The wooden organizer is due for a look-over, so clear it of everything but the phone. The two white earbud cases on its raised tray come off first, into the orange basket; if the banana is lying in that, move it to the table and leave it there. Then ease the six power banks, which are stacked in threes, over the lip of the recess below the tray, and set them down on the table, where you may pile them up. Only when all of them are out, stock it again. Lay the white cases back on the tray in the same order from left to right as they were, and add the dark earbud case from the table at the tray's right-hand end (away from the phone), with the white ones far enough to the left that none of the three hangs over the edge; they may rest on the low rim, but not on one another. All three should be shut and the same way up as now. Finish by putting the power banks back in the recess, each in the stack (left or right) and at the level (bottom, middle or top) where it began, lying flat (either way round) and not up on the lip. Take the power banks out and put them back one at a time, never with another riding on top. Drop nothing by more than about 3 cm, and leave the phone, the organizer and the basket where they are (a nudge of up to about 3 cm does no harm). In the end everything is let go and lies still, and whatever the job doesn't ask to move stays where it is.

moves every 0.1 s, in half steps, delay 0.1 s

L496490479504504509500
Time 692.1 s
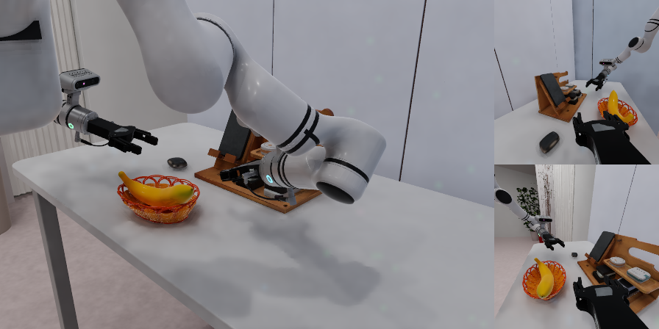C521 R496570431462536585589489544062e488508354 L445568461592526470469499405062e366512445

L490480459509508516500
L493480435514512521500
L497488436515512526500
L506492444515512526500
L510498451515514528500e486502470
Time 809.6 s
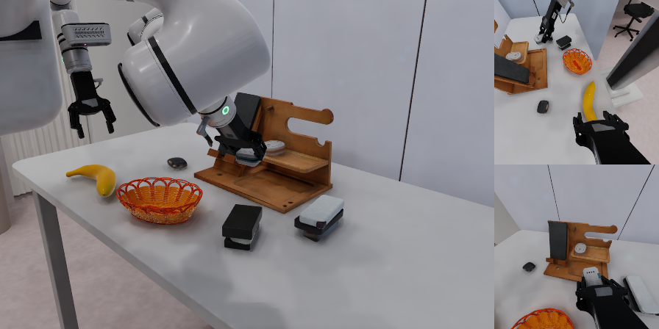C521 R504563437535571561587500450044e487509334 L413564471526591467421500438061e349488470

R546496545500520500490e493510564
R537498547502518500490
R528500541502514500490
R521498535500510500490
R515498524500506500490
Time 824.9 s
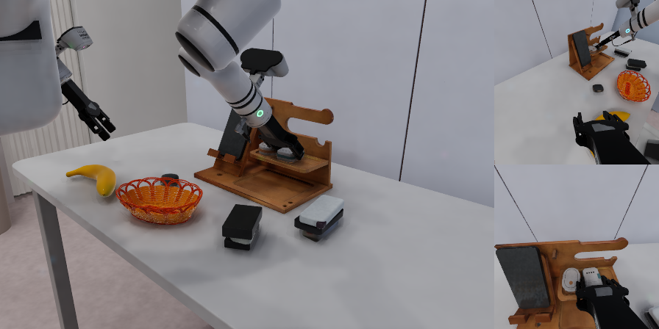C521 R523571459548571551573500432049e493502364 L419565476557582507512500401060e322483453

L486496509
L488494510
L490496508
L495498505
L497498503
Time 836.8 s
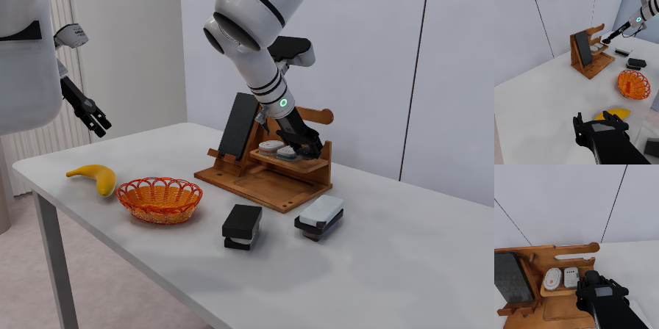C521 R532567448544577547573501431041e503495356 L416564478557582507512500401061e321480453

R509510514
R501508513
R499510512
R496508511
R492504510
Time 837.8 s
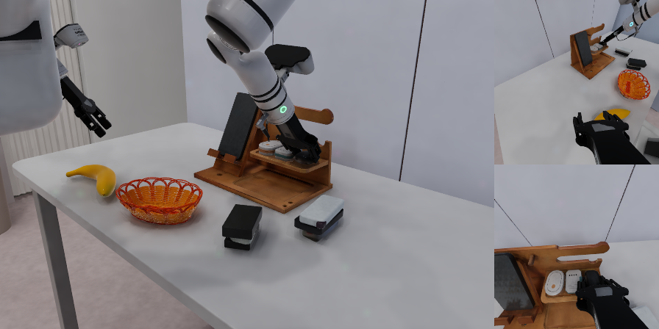C521 R531571452544577547573501431041e501496360 L416564478557582507512500401061e321480453

R498500502500500500506
hold
hold
hold
hold
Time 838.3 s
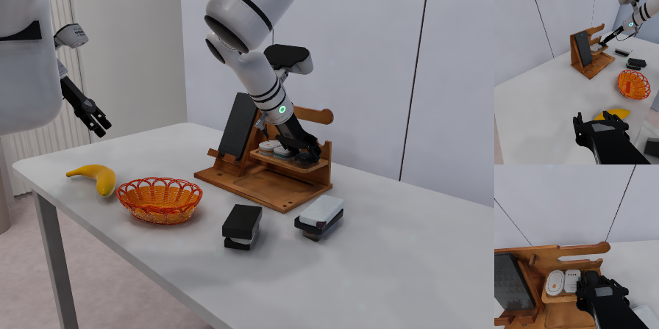C521 R531571453544576547573501431047e501496360 L416564478557582507512500401061e321480453

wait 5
R500500498
hold
R497494495
R495488493
R491480486
R488472481
R480464469500498498500
R477458456
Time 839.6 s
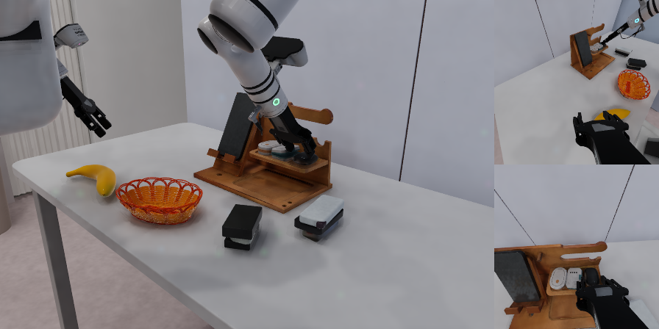C521 R527566450543577548574502432046e502496356 L416564478557582507512500401061e321480453

R480478439498492498516
R482498429498486498516
R484508423498486500510
R496504450498492500500
R496504452498492498500e494504441
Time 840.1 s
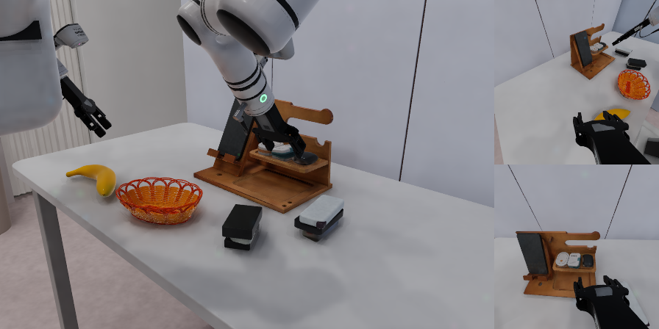C521 R519563436537577552581502441061e505495341 L416564478557582507512500401061e321480453

R482504443500486498500e490502424
R477512426500486500500
R491508445498492498500
R493508447498492498500
R482506441500484498500
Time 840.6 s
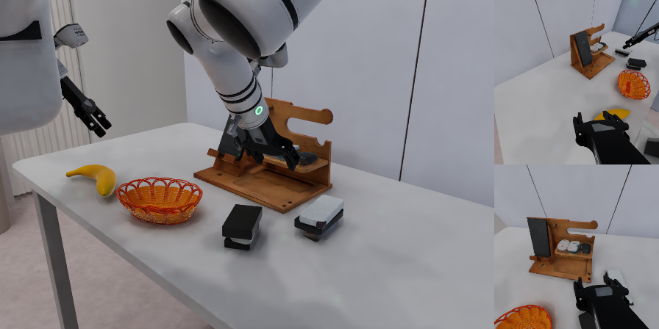C521 R513564424531576557587501451061e503494325 L416564478557582507512500401061e321480453

R479512426498484500500
R493506447498490498500
R490506449498490498500
R480506439498486498500
R475512425498484500500
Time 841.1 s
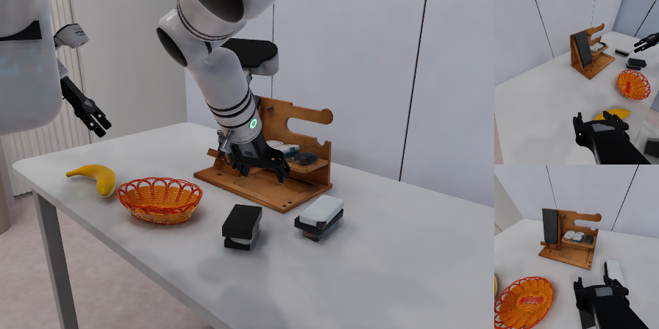C521 R506566411523576561593501463061e501487311 L416564478557582507512500401061e321480453

R489508447498490498500
R489508447498490498500
R481506447498486498500
R480510441496486499500
R488506452498490500500
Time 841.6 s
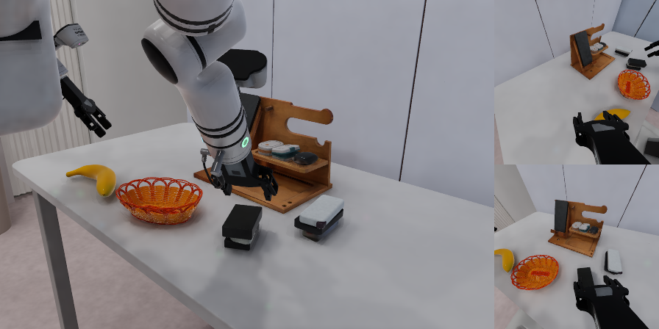C521 R499567396515576563597501476061e496478298 L416564478557582507512500401061e321480453

R495506464498494498500
R496506471498494498500
R495502474
R497502475498496500500
R498502479
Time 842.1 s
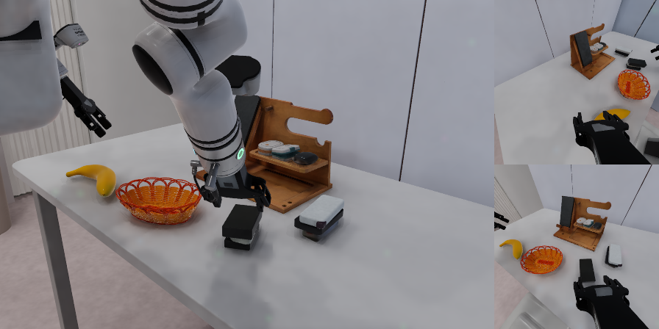C521 R497568390512576564598501481061e493474293 L416564478557582507512500401061e321480453

R500504482498496498500
R499504484
R501502484500496498500
R501502486
R503502486
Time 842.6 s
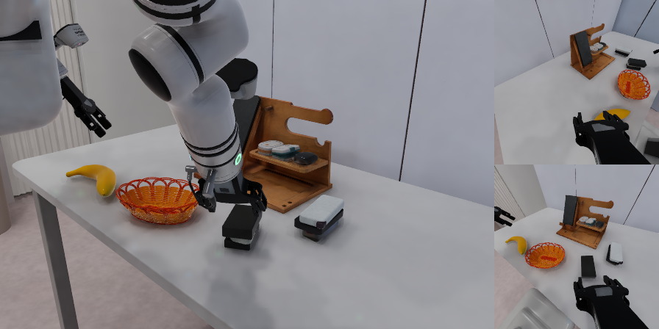C521 R495569387509576564599501484061e491472292 L416564478557582507512500401061e321480453

R502500492
R505500495
R505500497
R505500497
R505500497
R507500497
R505500497
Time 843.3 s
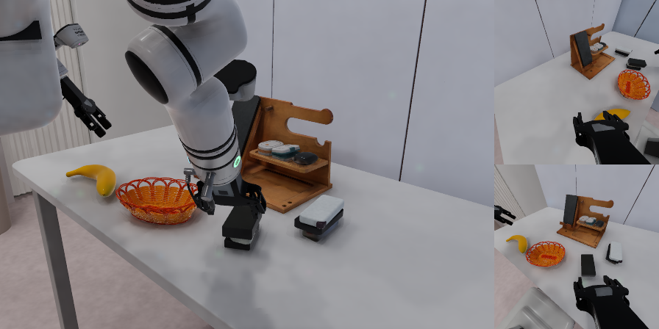C521 R495569386509576564599501484061e490472291 L416564478557582507512500401061e321480453

hold
hold
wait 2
R503520515
R504536531
R498524530
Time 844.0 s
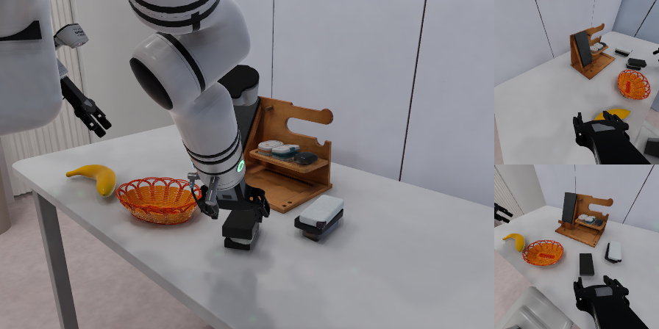C521 R496572386510577563599500484061e491473292 L416564478557582507512500401061e321480453

R496520528
R499526524
R498524526
R497518524
R496516518
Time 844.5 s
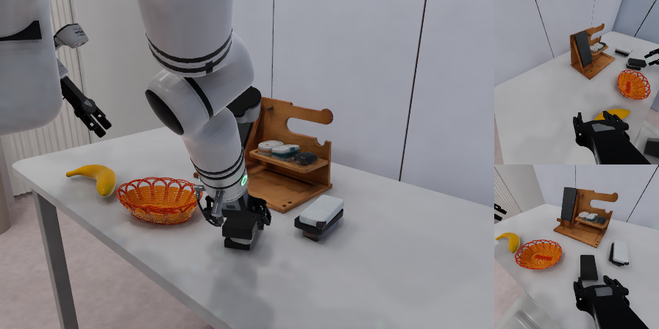C521 R497578393510576564599500484061e493481297 L416564478557582507512500401061e321480453

R497514516
R497512514
R496510511
R496510511
R494506509
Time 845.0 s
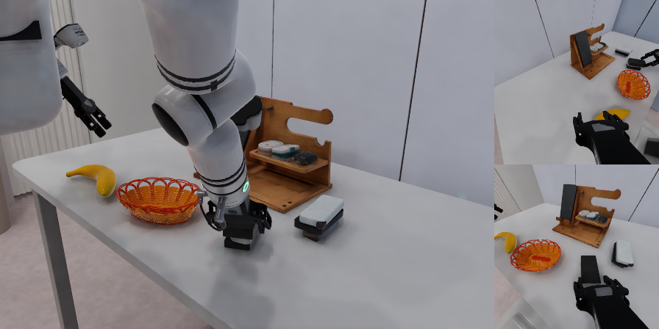C521 R498581395510576564599500484061e493484299 L416564478557582507512500401061e321480453

R494504509
R496508507
R497506505498500502478
R495502505500500502478
R497498503500500500487
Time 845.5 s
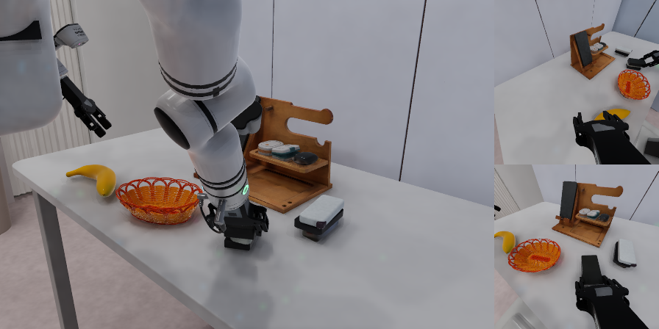C521 R497582396510577563599500484052e494486301 L416564478557582507512500401061e321480453

R498500502500500500491
R497500503500500500491
R495500503502500500491
R495500503
hold
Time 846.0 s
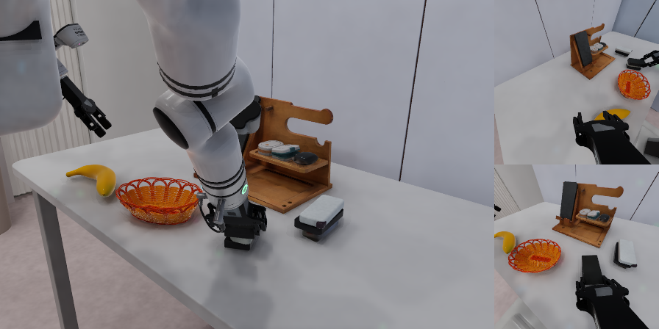C521 R497582396510577563599500484050e494486301 L416564478557582507512500401061e321480453

hold
hold
R500476510500502500490
R500454518500504500490
R497464542500512500490
R498486557498520500490
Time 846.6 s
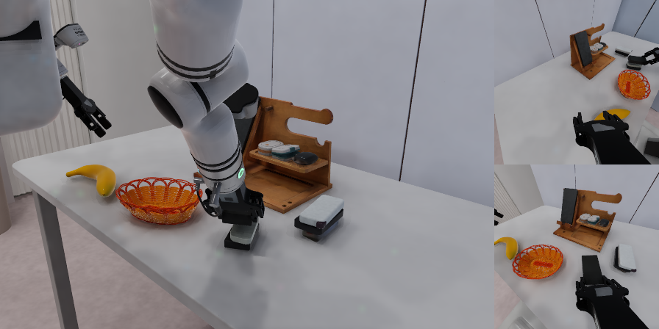C521 R497577399512577563598500481050e495486303 L416564478557582507512500401061e321480453

R489488571502518500490
R486490577502518500490
R488496577502520500490
R485494581503520503490
R486500577502520502490
